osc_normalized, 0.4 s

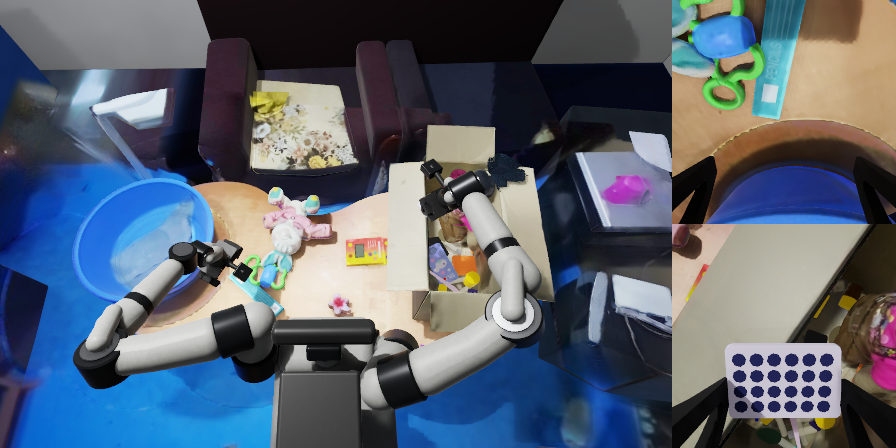R 389 -300 369, 31 15 -94, 48 -88 2, 68. L 273 314 201, 1 0 -100, -87 49 -1, 89. Camera -129 -30 1271, 46 1 -89, -1 -100 -1

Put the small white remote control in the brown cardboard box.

[-0.070, -0.297, -0.135, 0.001, 0.025, -0.098, 0.40, 0.000, 0.000, 0.000, 0.000, 0.000, 0.000, -0.97]
